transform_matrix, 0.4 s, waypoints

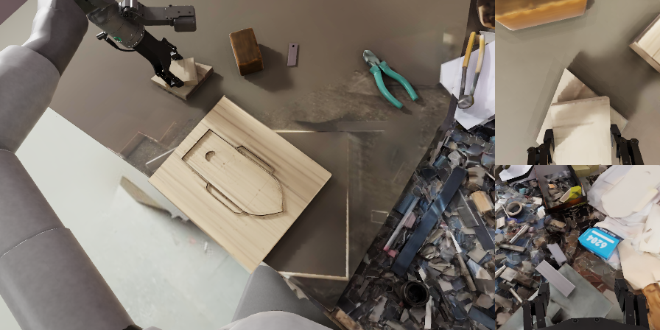R 360 -537 139, 71 40 -58, 48 -88 -2, 72. L 495 466 42, 17 -30 -94, -89 -47 -1, 61. Camera 137 51 702, 28 24 -93, 38 -92 -13
right matrix: 0.514 0.480 0.710 0.360 0.265 -0.877 0.401 -0.537 0.816 -0.017 -0.578 0.139; gripper: 0.072
left matrix: 0.434 -0.885 0.167 0.495 -0.834 -0.465 -0.297 0.466 0.340 -0.010 -0.940 0.042; gripper: 0.061

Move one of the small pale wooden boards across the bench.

left matrix: 0.256 -0.931 0.261 0.349 -0.918 -0.319 -0.234 0.483 0.301 -0.180 -0.936 0.083; gripper: 0.047
